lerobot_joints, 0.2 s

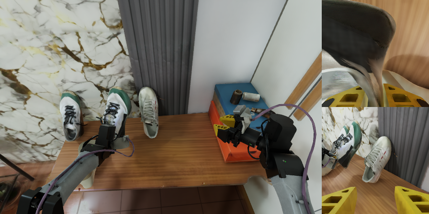R joints -11 59 68 -26 -52 -13, 304 -237 388, 73 66 -17, 67 -74 -1, 41. L joints -17 92 65 -22 -20 74, 422 242 149, 69 15 -71, -71 -5 -70, 15. Camera -56 4 872, 69 -5 -72, -8 -100 -2
{"right_j1.pos": -10.9, "right_j2.pos": 59.0, "right_j3.pos": 67.9, "right_j4.pos": -25.6, "right_j5.pos": -52.1, "right_j6.pos": -12.8, "right_grip.pos": 43, "left_j1.pos": -16.9, "left_j2.pos": 91.9, "left_j3.pos": 65.1, "left_j4.pos": -22.4, "left_j5.pos": -20.2, "left_j6.pos": 74.1, "left_grip.pos": 16}

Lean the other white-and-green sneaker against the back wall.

{"right_j1.pos": -10.9, "right_j2.pos": 59.0, "right_j3.pos": 67.9, "right_j4.pos": -25.6, "right_j5.pos": -52.1, "right_j6.pos": -12.8, "right_grip.pos": 44, "left_j1.pos": -16.0, "left_j2.pos": 91.9, "left_j3.pos": 63.0, "left_j4.pos": -18.3, "left_j5.pos": -19.6, "left_j6.pos": 72.6, "left_grip.pos": 0}
